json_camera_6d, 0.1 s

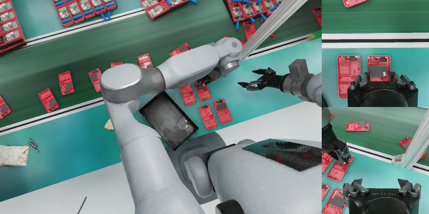R 388 -137 733, -35 -29 89, 79 -60 12, 90. L 209 -115 819, 0 19 98, 95 -30 6, 43. Camera 805, 0 -19 -98
{"right": {"position": [0.388, -0.137, 0.733], "rotation": [-0.496, -0.750, -0.438, 0.793, -0.597, 0.123], "gripper": 0.090}, "left": {"position": [0.209, -0.115, 0.819], "rotation": [-0.307, -0.935, 0.178, 0.952, -0.301, 0.062], "gripper": 0.043}}

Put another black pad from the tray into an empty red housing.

{"right": {"position": [0.388, -0.137, 0.733], "rotation": [-0.496, -0.750, -0.438, 0.793, -0.596, 0.123], "gripper": 0.090}, "left": {"position": [0.210, -0.115, 0.819], "rotation": [-0.310, -0.933, 0.181, 0.951, -0.304, 0.059], "gripper": 0.032}}
